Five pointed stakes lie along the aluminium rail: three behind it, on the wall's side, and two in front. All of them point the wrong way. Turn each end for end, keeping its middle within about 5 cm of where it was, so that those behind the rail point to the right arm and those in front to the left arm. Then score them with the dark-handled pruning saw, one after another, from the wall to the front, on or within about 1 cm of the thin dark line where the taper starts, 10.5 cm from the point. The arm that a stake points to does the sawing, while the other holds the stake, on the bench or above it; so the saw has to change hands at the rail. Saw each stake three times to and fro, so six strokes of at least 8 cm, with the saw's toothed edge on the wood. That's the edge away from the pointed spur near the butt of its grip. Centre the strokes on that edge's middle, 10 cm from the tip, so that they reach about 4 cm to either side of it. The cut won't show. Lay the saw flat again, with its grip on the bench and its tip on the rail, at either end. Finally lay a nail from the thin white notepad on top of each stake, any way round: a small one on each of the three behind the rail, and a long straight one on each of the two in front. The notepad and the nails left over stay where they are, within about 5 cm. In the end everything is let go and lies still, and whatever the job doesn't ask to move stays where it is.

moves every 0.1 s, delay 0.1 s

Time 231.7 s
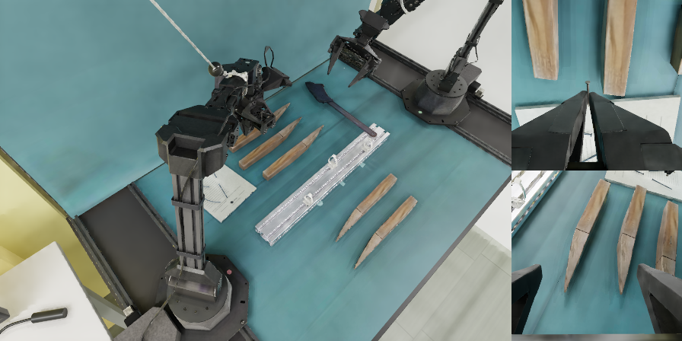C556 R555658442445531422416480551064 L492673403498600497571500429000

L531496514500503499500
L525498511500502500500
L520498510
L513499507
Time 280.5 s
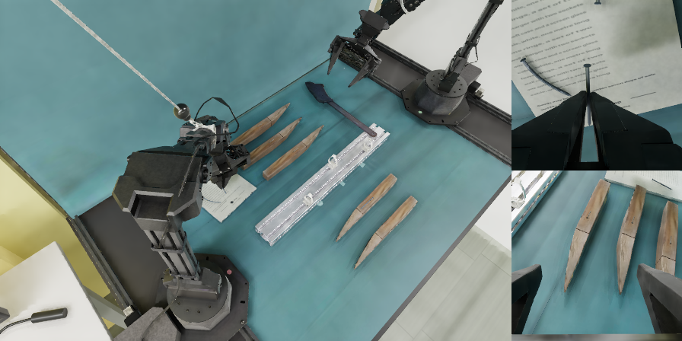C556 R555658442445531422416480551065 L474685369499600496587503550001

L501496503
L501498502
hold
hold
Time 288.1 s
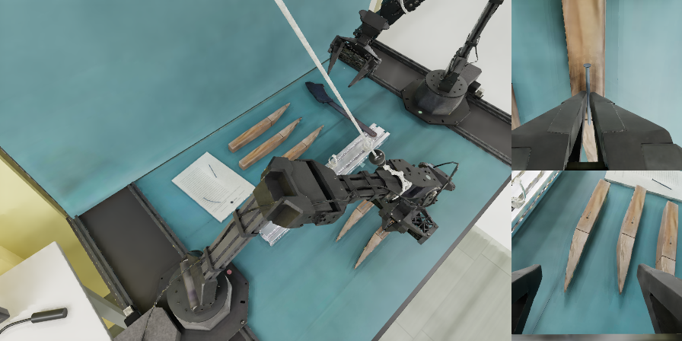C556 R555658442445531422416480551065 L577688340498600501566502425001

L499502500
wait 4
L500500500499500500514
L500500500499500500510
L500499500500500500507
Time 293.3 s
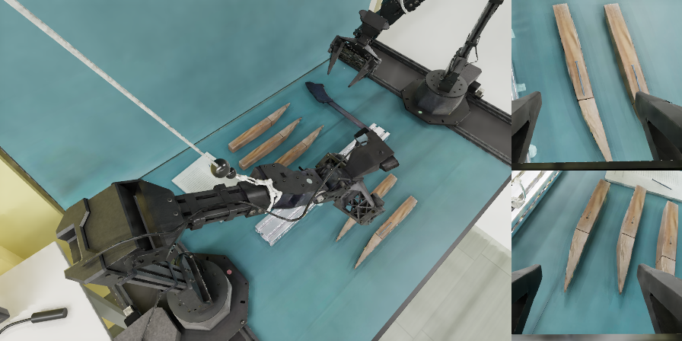C556 R555658442445531422416480551065 L557650346567564537548501412064

hold
hold
hold
hold
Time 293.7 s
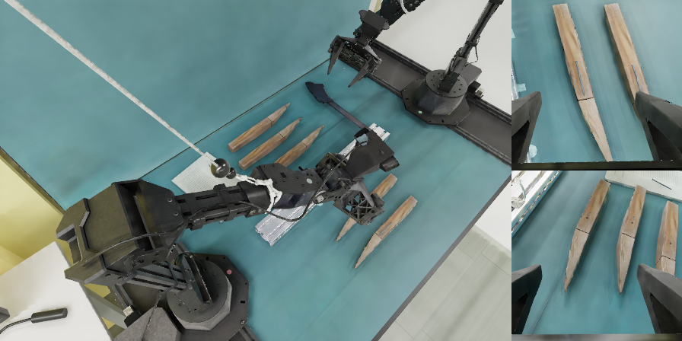C556 R555658442445531422416480551065 L557650346567564537548501412064

hold
hold
hold
hold
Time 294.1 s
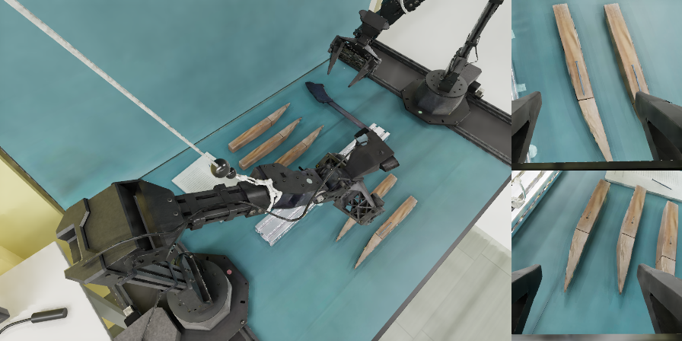C556 R555658442445531422416480551065 L557650346567564537548501412064

done
